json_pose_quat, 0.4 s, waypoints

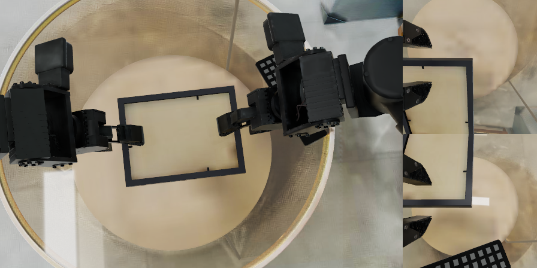R 395 -57 44, 11 36 -93, 1 -93 -36, 21. L 398 136 47, 10 -37 -92, -5 -93 36, 21. Camera 160 39 920, 26 -4 -97, -14 -99 0
{"right": {"position": [0.395, -0.057, 0.044], "rotation": [0.183, -0.981, 0.003, -0.056], "gripper": 0.021}, "left": {"position": [0.398, 0.136, 0.047], "rotation": [0.187, 0.981, -0.017, 0.055], "gripper": 0.021}}

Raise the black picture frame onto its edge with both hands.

{"right": {"position": [0.378, -0.045, 0.072], "rotation": [0.193, -0.961, -0.032, -0.195], "gripper": 0.019}, "left": {"position": [0.380, 0.130, 0.072], "rotation": [0.196, 0.960, -0.048, 0.194], "gripper": 0.019}}
